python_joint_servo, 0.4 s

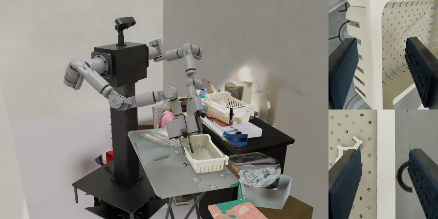R joints -32 93 59 -53 3 86 70, 650 -241 79, 45 -20 -87, -66 -73 -17, 34. L joints -19 99 64 -73 2 3 121, 593 -8 106, 52 -46 -72, 53 -48 69, 38. Camera 1381 -1537 856, -53 78 -34, 83 56 0
right.servo_j([-0.567, 1.621, 1.028, -0.923, 0.046, 1.503, 1.220])
right.gripper.move(0.034)
left.servo_j([-0.326, 1.726, 1.113, -1.281, 0.039, 0.046, 2.112])
left.gripper.move(0.038)

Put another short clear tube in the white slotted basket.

right.servo_j([-0.585, 1.532, 1.035, -1.116, 0.110, 1.638, 1.218])
right.gripper.move(0.035)
left.gripper.move(0.036)
